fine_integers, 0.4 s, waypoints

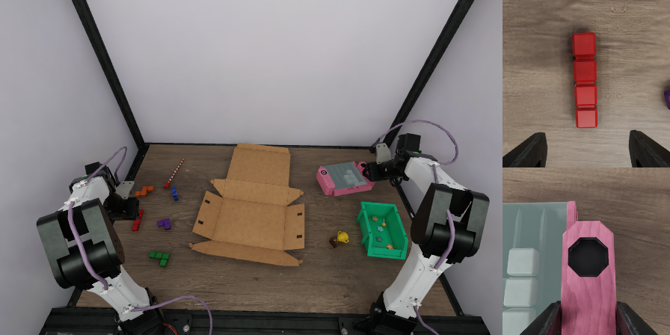R 486 -393 125, 58 14 -80, 22 -98 -1, 30. L 307 458 77, 24 1 -97, 6 -100 1, 49. Camera -130 48 804, 68 0 -73, 2 -100 1
48631,-39282,12489,-28912,-3144,-9613,3007,30708,45773,7673,-31153,-898,-3804,4874

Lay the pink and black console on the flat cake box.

45685,-24241,12013,-25872,-9707,-8685,0,30713,45774,7687,-31151,-909,-3803,4828
